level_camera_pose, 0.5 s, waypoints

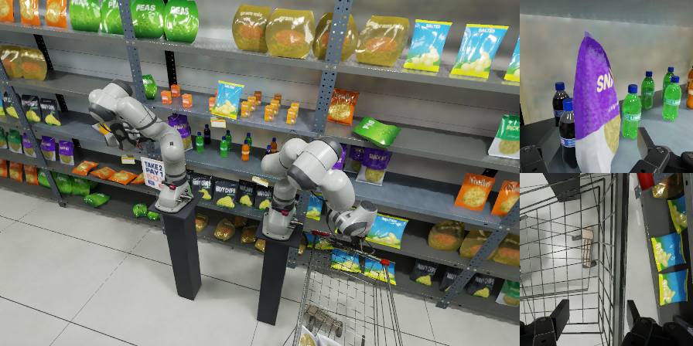R 545 1064 928, 9 98 18, 45 -20 87, 64. L -622 847 1675, 73 14 67, 68 0 -73, 83. Camera 1415, 4 56 83, 100 -6 0
R636766482509598518545480587064 L344712669573514567568500427083

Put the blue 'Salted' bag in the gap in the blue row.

R635758489503598518548483586064 L344712669573514567568500427084
